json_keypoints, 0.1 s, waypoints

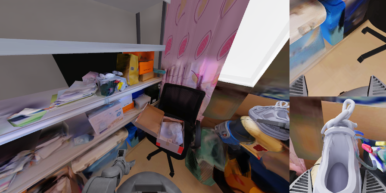R 354 -688 528, 73 -38 -57, -46 -89 0, 99. L 328 169 152, 53 0 -85, -1 -100 0, 119. Base. Camera 43 26 891, 86 0 -50, 0 -100 0
{"right": {"points": [267.4, -642.3, 596.8, 381.9, -635.1, 527.7, 327.0, -740.6, 528.0]}, "left": {"points": [264.7, 169.4, 254.0, 327.4, 100.0, 151.7, 328.9, 238.5, 152.4]}, "base": [0.0, 0.0, 0.000]}

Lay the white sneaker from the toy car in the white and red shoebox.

{"right": {"points": [267.6, -643.5, 598.2, 372.3, -653.8, 528.6, 336.6, -722.9, 528.7]}, "left": {"points": [265.3, 169.7, 254.2, 327.6, 99.8, 152.1, 329.3, 238.3, 152.3]}, "base": [-0.2, -0.4, 0.000]}
